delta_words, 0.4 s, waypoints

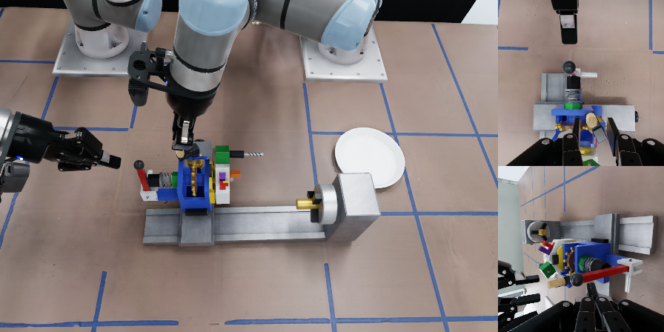R -223 585 331, 82 58 4, -58 82 -3, 0. L -102 553 369, -26 97 -1, -5 0 100, 32. Camera 792, 5 87 49, 100 -5 0

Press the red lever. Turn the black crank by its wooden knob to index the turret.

R right 9 away 1 tipleft 1 open 1 L down 15 tipleft 1 close 1
